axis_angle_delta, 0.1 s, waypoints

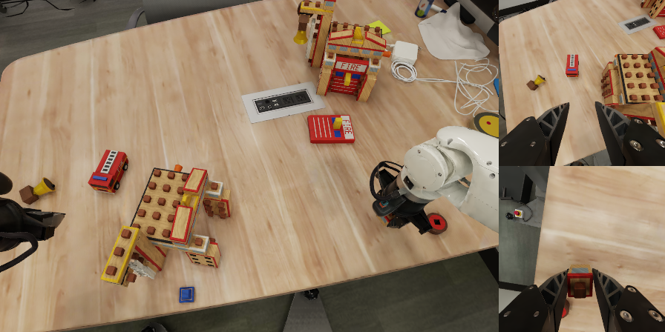R 353 -419 77, -1 0 -100, 98 20 -1, 31. L 457 255 223, 46 -21 -86, -41 -91 0, 42. Camera 171 -46 744, 50 -12 -86, -24 -97 0

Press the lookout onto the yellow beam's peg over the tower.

right position: 0.6 6.2 2.2; rotation: 0.01 0.00 1.00 6.4; gripper: 0.0
left position: 0.0 0.0 0.0; rotation: -0.11 -0.96 -0.26 0.2; gripper: 4.2
